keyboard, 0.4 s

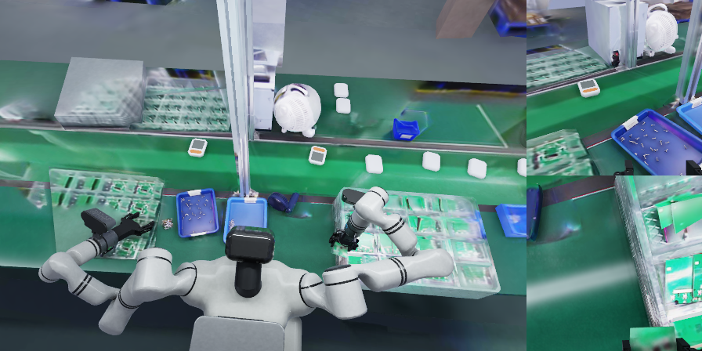R 296 1064 392, -4 100 -1, 96 3 -28, 53. L -407 1036 472, 40 58 70, 87 0 -50, 62. Camera 1251, 2 84 54, 100 -2 0

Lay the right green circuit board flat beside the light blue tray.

R> a90 f81 w43 k2 j3 x11
